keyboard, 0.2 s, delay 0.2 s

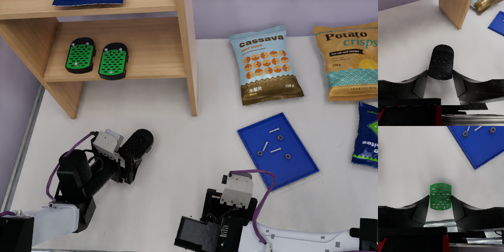R 27 796 173, 8 71 70, 97 10 -20, 60. L -233 802 335, 45 39 80, 88 -1 -48, 67. Camera 852, -7 88 46, 100 8 0

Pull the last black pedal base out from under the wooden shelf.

R> x41 L> d23 r3 s6 e4 x41
